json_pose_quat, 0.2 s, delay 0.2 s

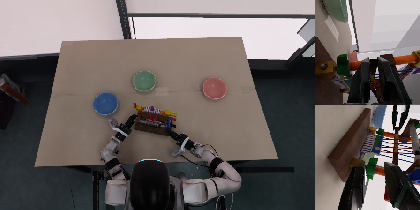R 273 -73 69, 58 78 -23, 1 28 96, 24. L 349 101 108, 82 -56 14, -15 3 99, 10. Camera -1 -8 1077, 39 -1 -92, -1 -100 0
{"right": {"position": [0.273, -0.073, 0.069], "rotation": [0.239, 0.184, 0.762, 0.573], "gripper": 0.024}, "left": {"position": [0.349, 0.101, 0.108], "rotation": [0.658, 0.588, 0.288, 0.371], "gripper": 0.010}}

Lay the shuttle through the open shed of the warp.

{"left": {"position": [0.349, 0.100, 0.108], "rotation": [0.659, 0.587, 0.290, 0.370], "gripper": 0.025}}
